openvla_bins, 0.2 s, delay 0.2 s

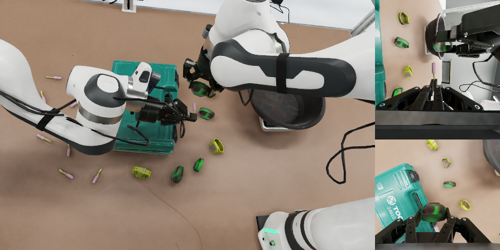R 40 -114 788, -19 43 88, 93 38 2, 60. L 15 -23 756, 91 16 39, 42 -40 -81, 6. Camera 851, 20 -42 -89

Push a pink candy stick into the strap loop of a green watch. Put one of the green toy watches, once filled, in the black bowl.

128 128 128 128 128 128 59 129 129 129 128 128 128 0
